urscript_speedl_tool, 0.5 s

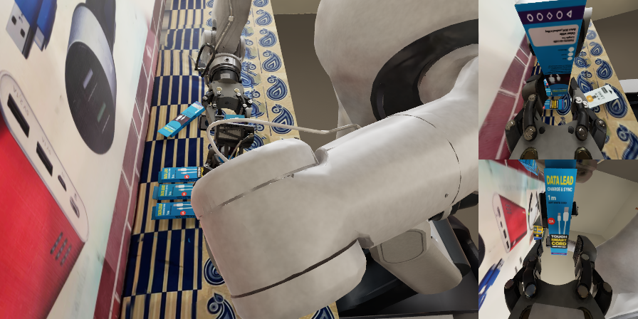R -21 549 559, 8 12 -99, 97 21 10, 62. L -27 599 524, -15 29 95, 97 22 9, 42. Camera 797, 0 76 65, 100 0 0

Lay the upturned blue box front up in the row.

speedl(in_tool([-0.003, 0.001, 0.028, 0.01, 0.00, 0.00]), a=5) # right
rq_move(139) # right
speedl(in_tool([0.000, -0.001, 0.000, 0.00, 0.00, 0.00]), a=5) # left
rq_move(179) # left
